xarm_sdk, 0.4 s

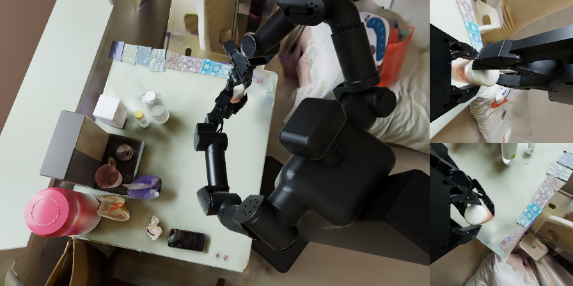R 406 -176 210, 0 0 -100, -42 -91 0, 59. L 407 -192 151, 9 -89 -44, -99 -10 0, 65. Camera 118 314 1457, 16 -19 -97, -76 -65 0
right.set_servo_cartesian([406.2, -175.7, 209.8, 179.9, 0.2, -25.1])
right.set_gripper_position(488)
left.set_servo_cartesian([407.3, -192.0, 150.6, -179.9, -64.0, -84.1])
left.set_gripper_position(534)

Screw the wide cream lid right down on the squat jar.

right.set_servo_cartesian([405.8, -176.6, 206.2, 180.1, 0.3, -46.3])
right.set_gripper_position(146)
left.set_servo_cartesian([407.4, -193.6, 154.3, -179.5, -64.8, -84.5])
left.set_gripper_position(194)
